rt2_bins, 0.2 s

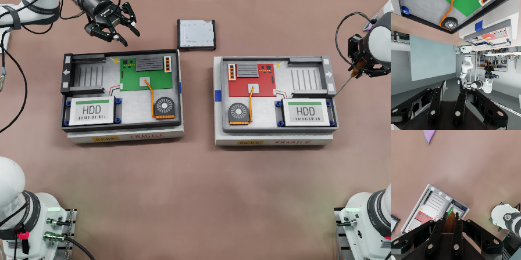R 364 -428 292, -2 -3 -100, -83 -56 3, 24. L 455 203 328, -71 -71 -4, 71 -71 -1, 40. Camera -95 19 1042, 35 0 -94, 0 -100 0

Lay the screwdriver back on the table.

0 128 128 128 128 127 44 255 128 128 128 128 128 128 141
